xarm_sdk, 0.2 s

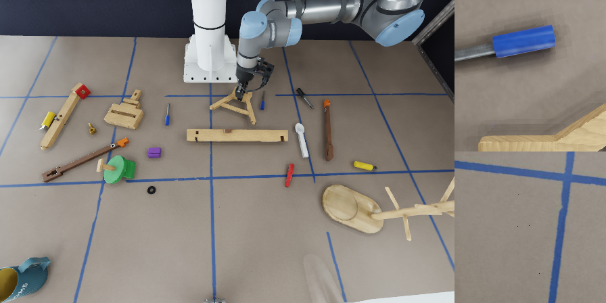R 459 -785 193, -7 1 -100, 11 -99 -2, 35. L 236 134 44, 0 0 -100, 91 -42 0, 38. Camera 807 5 703, -41 7 -91, 6 100 5
right.set_servo_cartesian([459.3, -784.7, 193.3, -179.0, 4.1, 6.2])
right.set_gripper_position(343)
left.set_servo_cartesian([236.4, 134.1, 44.1, 179.8, 0.1, 65.2])
left.set_gripper_position(366)

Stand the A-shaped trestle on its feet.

right.set_gripper_position(345)
left.set_servo_cartesian([237.7, 134.7, 50.4, 179.7, 0.1, 65.3])
left.set_gripper_position(0)
